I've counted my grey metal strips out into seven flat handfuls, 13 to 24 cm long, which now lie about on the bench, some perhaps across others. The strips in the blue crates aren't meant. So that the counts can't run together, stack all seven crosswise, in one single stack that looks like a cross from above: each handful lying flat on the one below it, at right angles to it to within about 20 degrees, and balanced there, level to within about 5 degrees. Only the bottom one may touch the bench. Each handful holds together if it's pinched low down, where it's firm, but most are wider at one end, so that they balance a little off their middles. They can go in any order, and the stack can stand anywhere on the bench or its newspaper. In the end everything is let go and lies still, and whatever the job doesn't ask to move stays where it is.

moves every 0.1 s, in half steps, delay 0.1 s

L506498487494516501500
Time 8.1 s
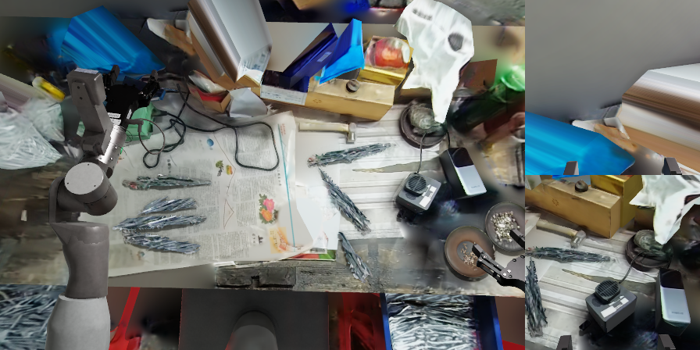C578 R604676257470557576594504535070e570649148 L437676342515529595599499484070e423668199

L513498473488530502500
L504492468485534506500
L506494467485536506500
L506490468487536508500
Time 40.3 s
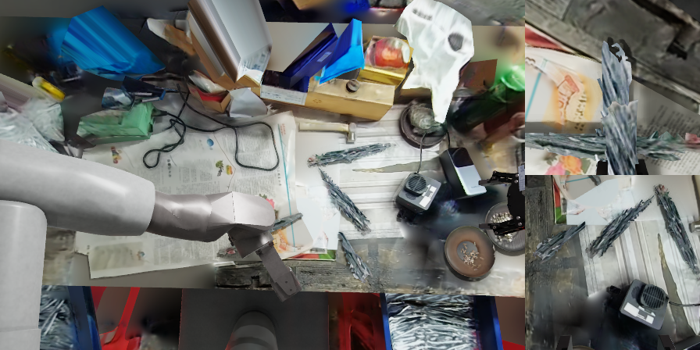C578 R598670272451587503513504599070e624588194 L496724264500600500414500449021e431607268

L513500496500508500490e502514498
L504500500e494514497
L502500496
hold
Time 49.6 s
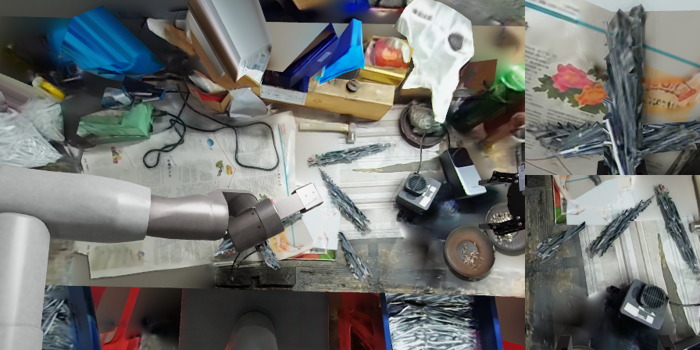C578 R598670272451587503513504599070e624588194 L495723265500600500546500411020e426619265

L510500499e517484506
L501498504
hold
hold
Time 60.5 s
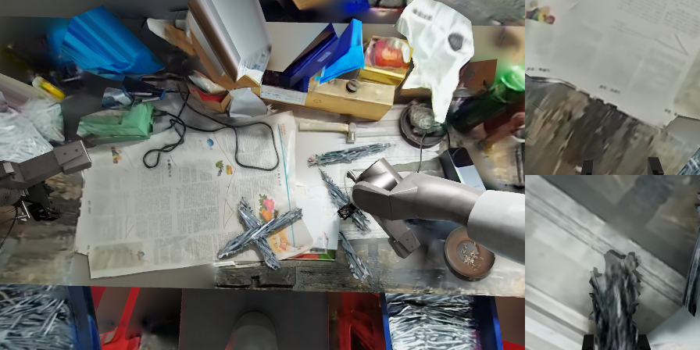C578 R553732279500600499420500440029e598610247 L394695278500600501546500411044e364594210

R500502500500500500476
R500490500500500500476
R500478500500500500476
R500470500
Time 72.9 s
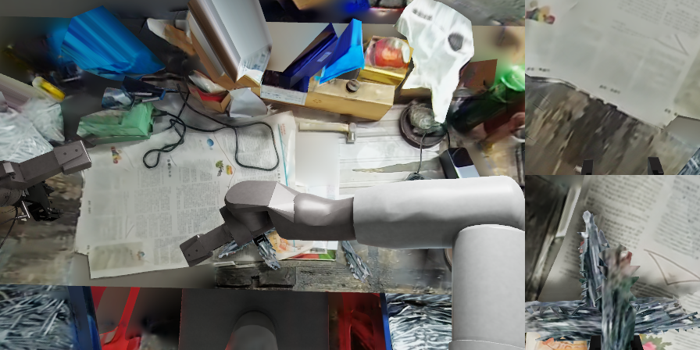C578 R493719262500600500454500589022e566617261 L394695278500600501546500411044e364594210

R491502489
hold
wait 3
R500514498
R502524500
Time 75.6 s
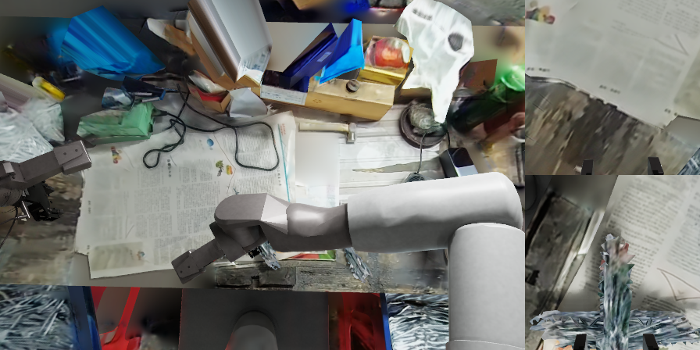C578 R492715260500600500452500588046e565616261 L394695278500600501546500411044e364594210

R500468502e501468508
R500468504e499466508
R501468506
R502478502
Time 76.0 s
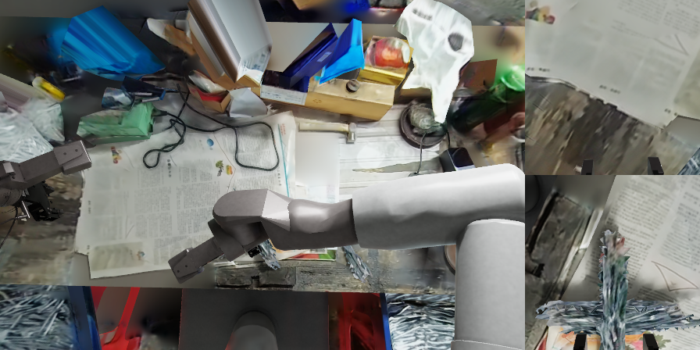C578 R492709260500600499453500588046e565611262 L394695278500600501546500411044e364594210

R500490500
hold
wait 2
R501498504e502498500
R504502513504496502500e508498499
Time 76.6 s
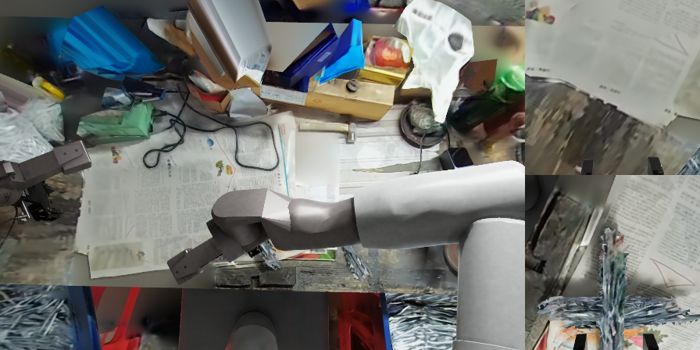C578 R492707260500600500452500588046e566610263 L394695278500600501546500411044e364594210

R507506527509488505500e517498496
R514510536513482508500e527496495
R517514538513478508500e533494492
R525514543517472508500e539494491
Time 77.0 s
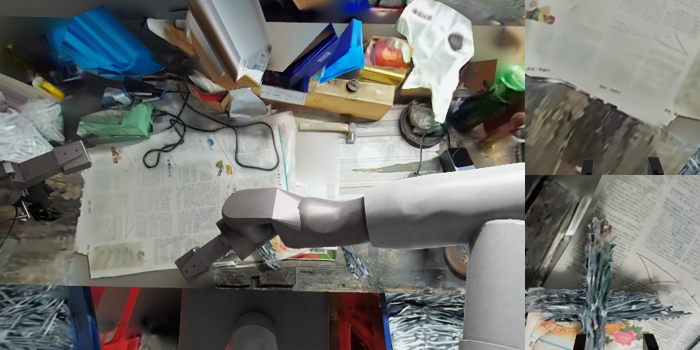C578 R493709267494600508442490581046e571609261 L394695278500600501546500411044e364594210

R529514542519466508500e546494488
R536514535517462506500e550492484
R543516526516458504500e553492480
R548516516516454504500e557490477
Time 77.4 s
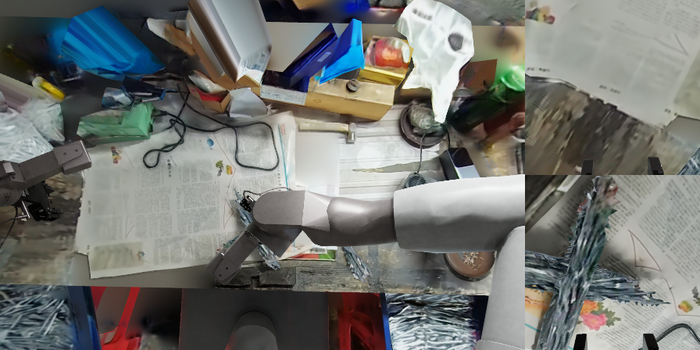C578 R498711274486598517425478563046e578608259 L394695278500600501546500411044e364594210

R556518503514450500500e558490473
R564520488511448495500e558490469
R572522475507446493500e557490467
R579524463503446490500e557488463
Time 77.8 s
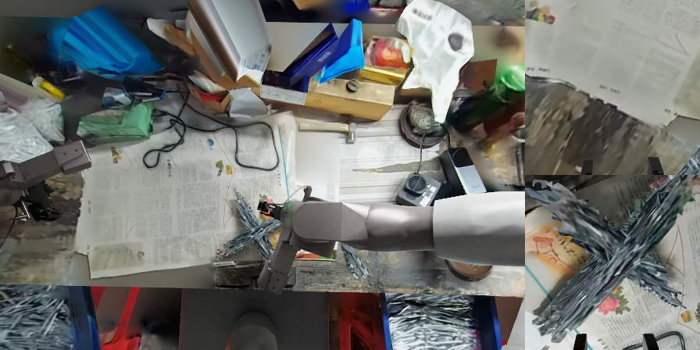C578 R508714274479596520407474527046e589606254 L394695278500600501546500411044e364594210

R587526452501448488500e555488461
R592526445500450486500e551490460
R596524439496452483500e547490460
R596522439494454483500e543492459
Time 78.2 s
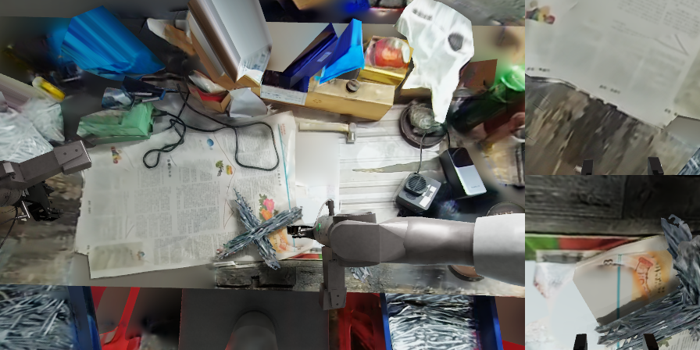C578 R525719264481597513402482489046e600604246 L394695278500600501546500411044e364594210

R594520441492458481500e539492461
R592516443492464481500e533494464
R583512448494468483500e529494465
R572510453494474485500e524494469
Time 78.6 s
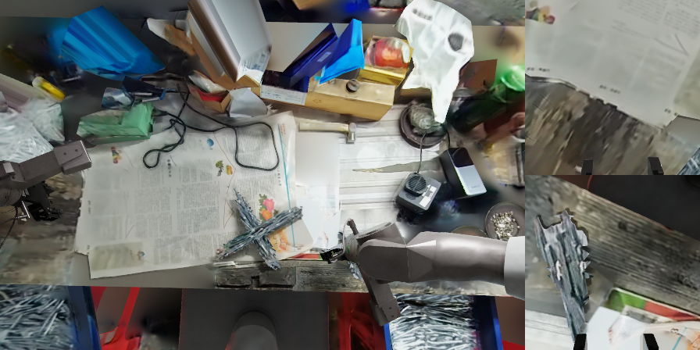C578 R546723252493600504409495458046e608603238 L394695278500600501546500411044e364594210

R559506461494480487500e519496476
R544504473495484491500e512498481
R526502485497492496500e507498489
R511500493e502500496
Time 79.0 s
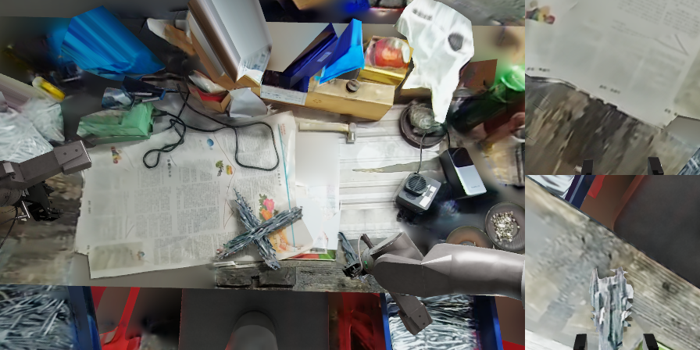C578 R555724247499600500415499448046e611602234 L394695278500600501546500411044e364594210

hold
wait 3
R500512498
R500524498
R502532498
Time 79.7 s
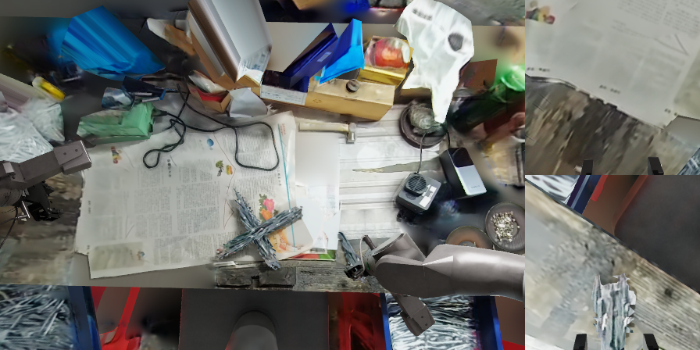C578 R555725246499600500415499448046e611603234 L394695278500600501546500411044e364594210

R502532498e501540488
R500528498e507544479
R500526496500500498500
R500520496
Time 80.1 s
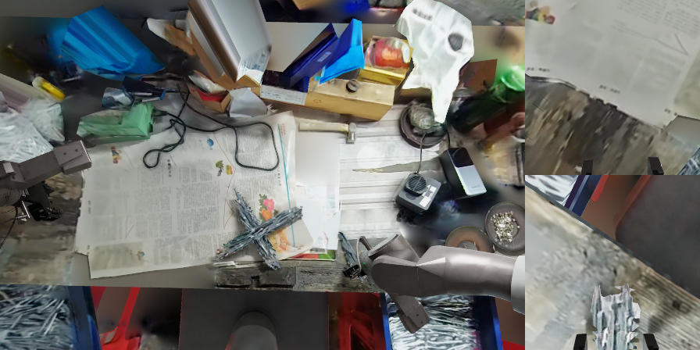C578 R555731246500600500415500447046e611608233 L394695278500600501546500411044e364594210

R500514500
R500508504500500500460e506520483
R501508504500500500460e508520481
R506508503500502500467
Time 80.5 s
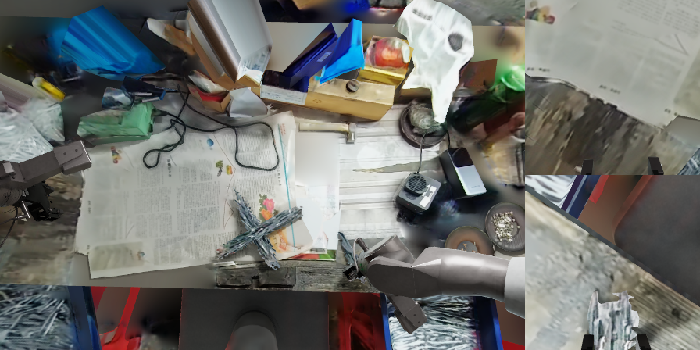C578 R555732245500600499416500446031e611611232 L394695278500600501546500411044e364594210

R506506501500502500473
R506494501500502498473
R506482501500502498473
R504472502
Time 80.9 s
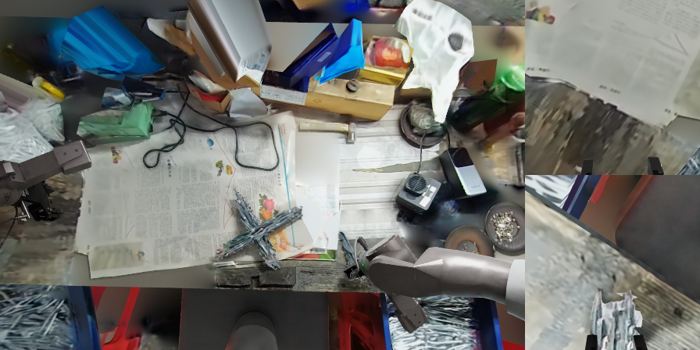C578 R555732245500600499415500447028e612611230 L394695278500600501546500411044e364594210

R500468504
R499468506
R498468504
R499478506
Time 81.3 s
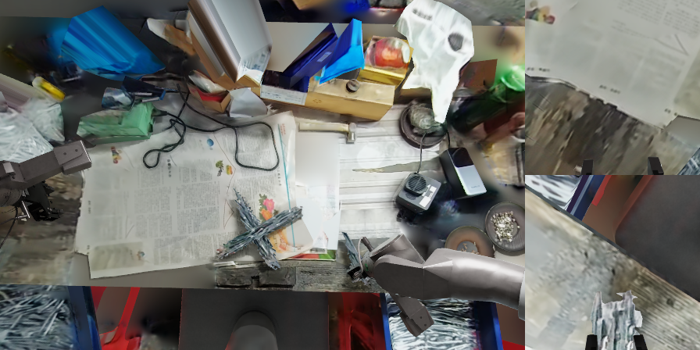C578 R556726245501600498415500447028e614609228 L394695278500600501546500411044e364594210

R497478506
R500472504
R500468504e513492479
R499468506
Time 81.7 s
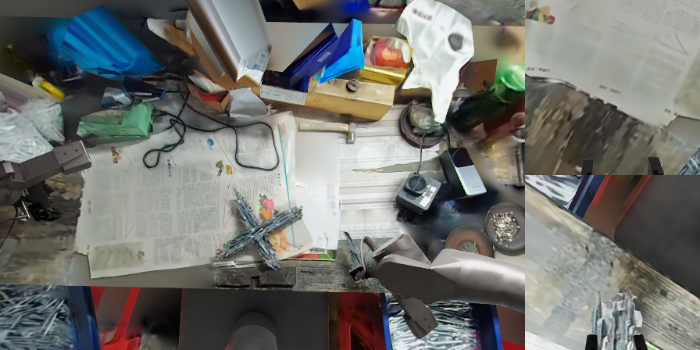C578 R556720245501600499415500447028e615606226 L394695278500600501546500411044e364594210

R498470504
R498470504
R499468506
R499480506
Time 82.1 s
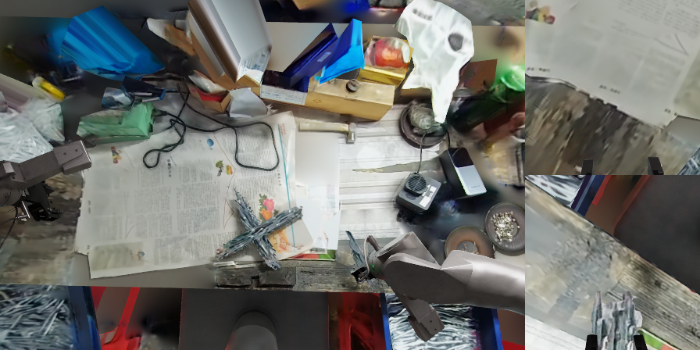C578 R556715245501600498415500447028e617605223 L394695278500600501546500411044e364594210

R499492506
R500498504
hold
hold
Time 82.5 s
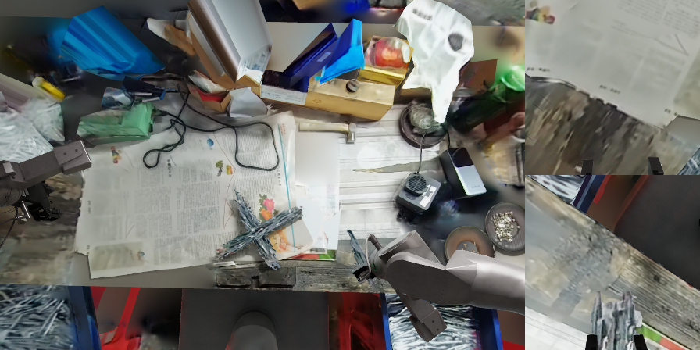C578 R555713246500600499415500447028e617604222 L394695278500600501546500411044e364594210

hold
R496500503e498500504
R484504512e489504523
R465510524e476506547
R447516538500500502490e459508571
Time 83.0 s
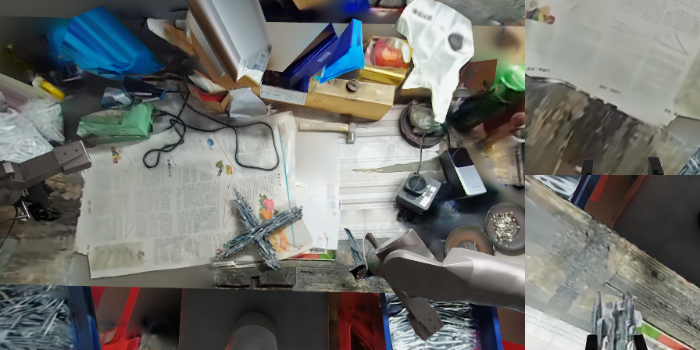C578 R553714247500600499415500448028e615605226 L394695278500600501546500411044e364594210

R430518546e443510588
R415516552e426510596
R401514550500500500490e409510600
R387512548e395506596
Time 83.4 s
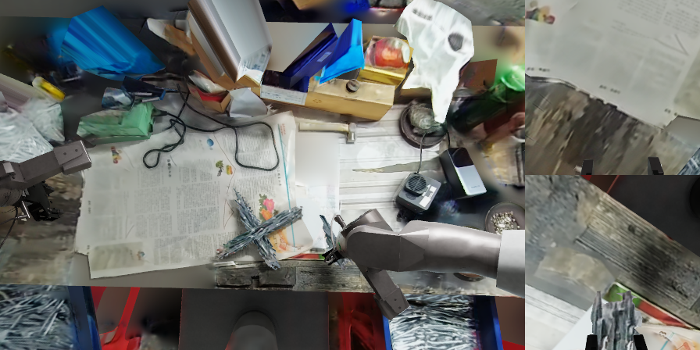C578 R538717255499600498414498449028e603606242 L394695278500600501546500411044e364594210

R382508544502502498490e384504586
R379504535e380502574
R382500526502502498490e382500558
R391498519e392498543
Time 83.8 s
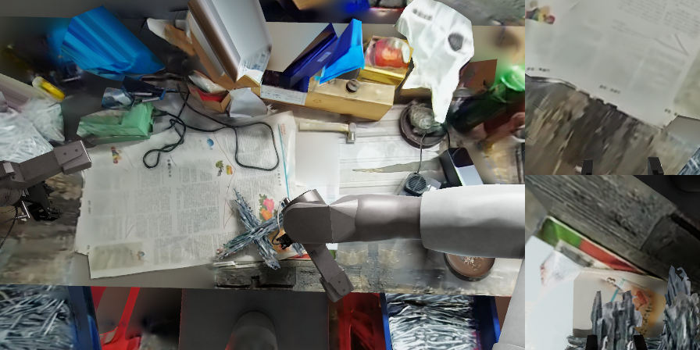C578 R515718262500600497413498451028e582607257 L394695278500600501546500411044e364594210

R406496510504502499490e406496531
R427496505e427496519
R456498501e454498510
R482500502e481500504
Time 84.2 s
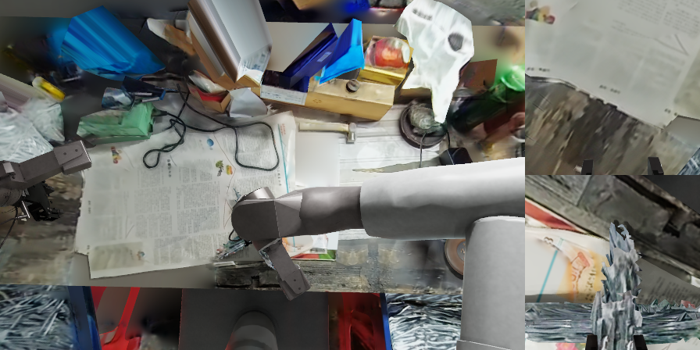C578 R499717263500600499412500453028e566607263 L394695278500600501546500411044e364594210

R496500503
hold
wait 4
R500512500
R500524500500496500490
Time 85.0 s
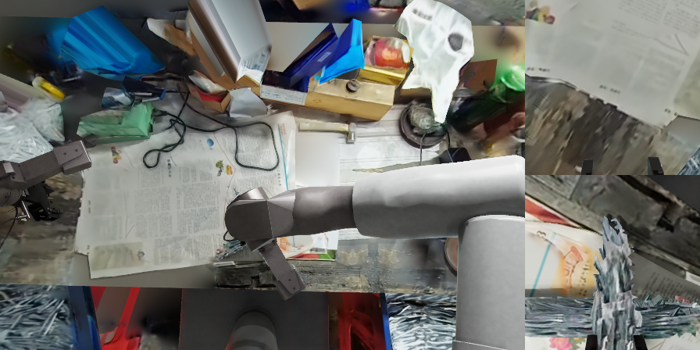C578 R497718264500600500412500452028e564607263 L394695278500600501546500411044e364594210

R500526496
R503520494500496500490
R502514496
R502510498
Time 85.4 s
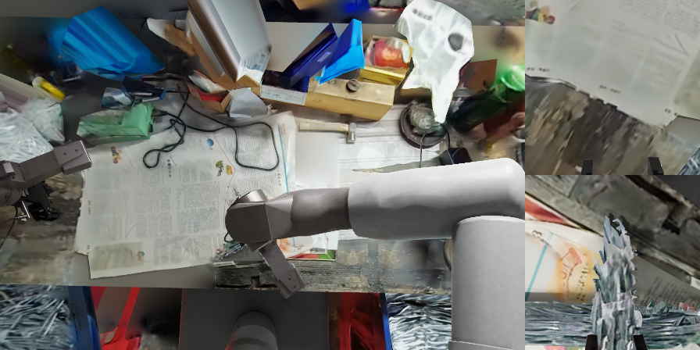C578 R497721264500600500413500450028e563609263 L394695278500600501546500411044e364594210

R502506498498498500514
R500504498500498500510
R502502498500500500508
R502502498
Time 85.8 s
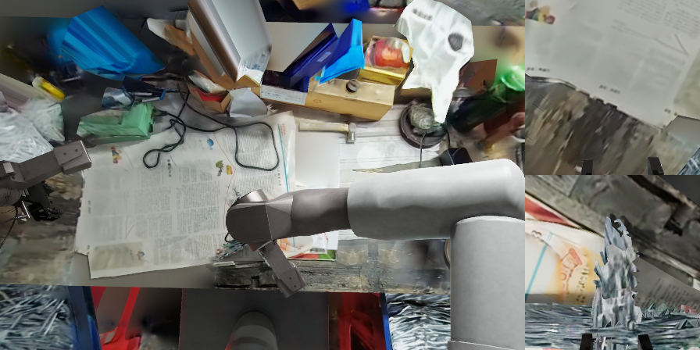C578 R497722264500600500413500450037e563609263 L394695278500600501546500411044e364594210

R502502496
R502502496
R500490498500500500519
R500476500500500500519
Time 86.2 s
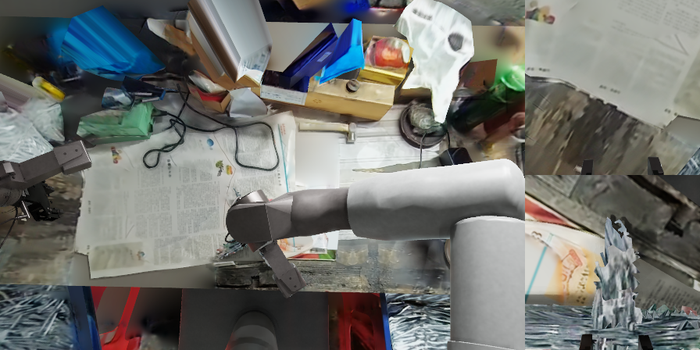C578 R497722263500600499414500450043e563609263 L394695278500600501546500411044e364594210

R500468504500500500513
R499466506e514490500
R500472504e514494498
R498472502
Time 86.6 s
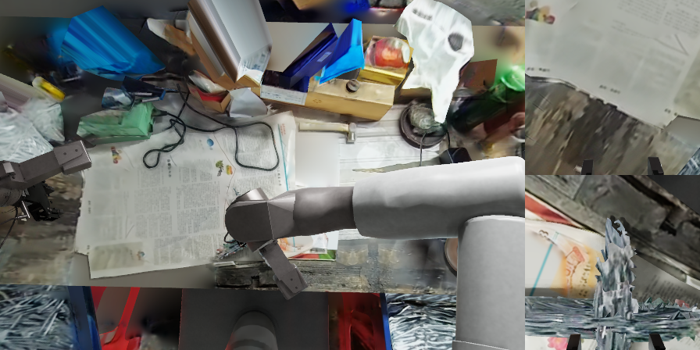C578 R497717263500600499414500450056e564607263 L394695278500600501546500411044e364594210

R500470502
R500468504
R500468504
R500466504
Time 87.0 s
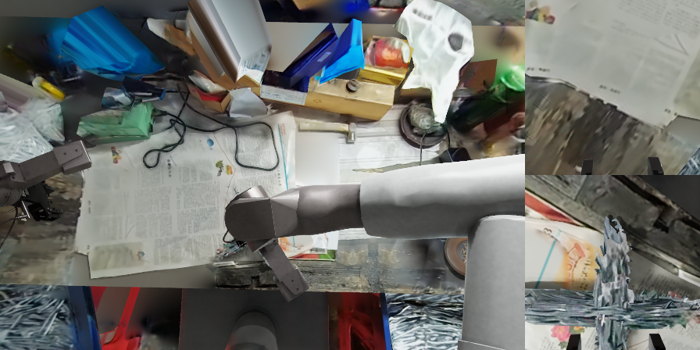C578 R497712263500600499414500450056e566604263 L394695278500600501546500411044e364594210

R500474504
R500486504
R500496504
R500498504
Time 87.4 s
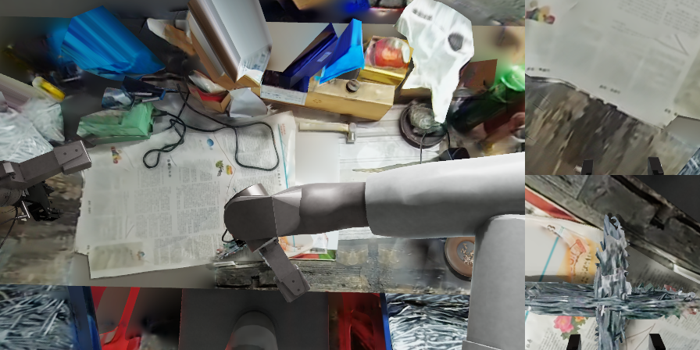C578 R497708263500600499414500450056e567602264 L394695278500600501546500411044e364594210

hold
hold
hold
hold
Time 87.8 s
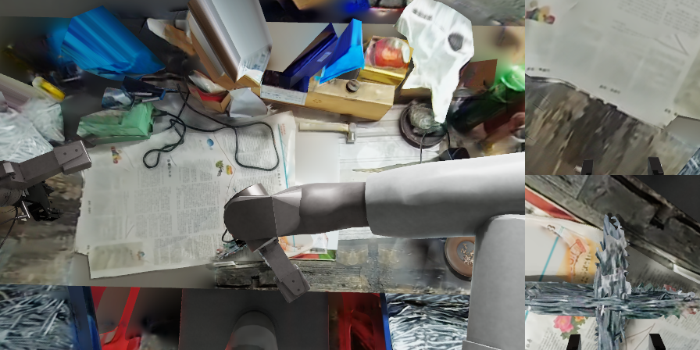C578 R497708263500600499414500450056e567602264 L394695278500600501546500411044e364594210

hold
hold
hold
hold
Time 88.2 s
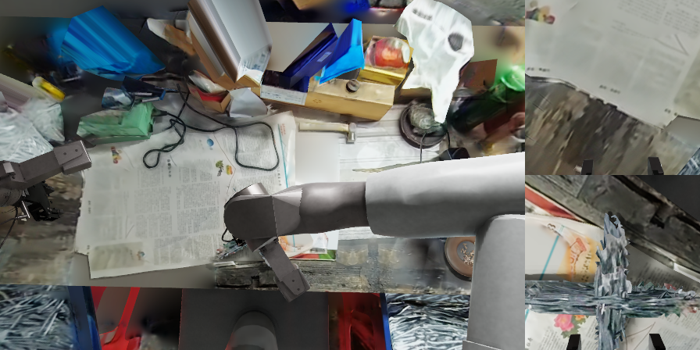C578 R497708263500600499414500450056e567602263 L394695278500600501546500411044e364594210

hold
hold
hold
hold
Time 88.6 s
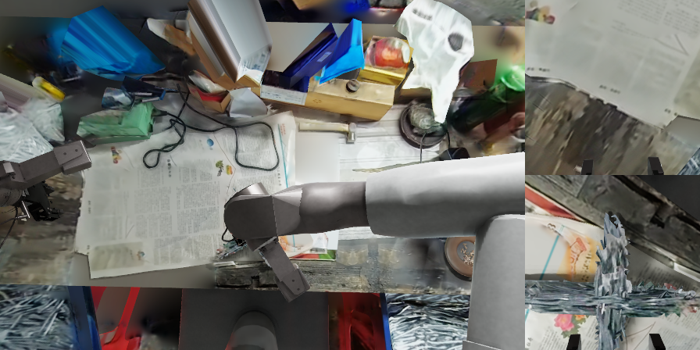C578 R497708263500600499414500450056e567602263 L394695278500600501546500411044e364594210

done
